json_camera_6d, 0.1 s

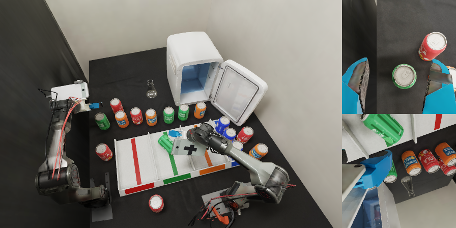R 42 108 916, -30 16 94, -95 -16 -28, 81. L -431 -44 933, -16 -6 99, 98 -14 15, 74. Camera 971, 2 -56 -83
{"right": {"position": [0.042, 0.108, 0.916], "rotation": [-0.100, 0.974, -0.203, -0.947, -0.155, -0.280], "gripper": 0.081}, "left": {"position": [-0.431, -0.044, 0.933], "rotation": [-0.127, -0.988, -0.083, 0.979, -0.139, 0.147], "gripper": 0.074}}

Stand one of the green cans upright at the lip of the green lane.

{"right": {"position": [0.035, 0.116, 0.915], "rotation": [0.083, 0.990, -0.111, -0.935, 0.039, -0.352], "gripper": 0.081}, "left": {"position": [-0.431, -0.044, 0.933], "rotation": [-0.128, -0.988, -0.083, 0.979, -0.139, 0.146], "gripper": 0.074}}
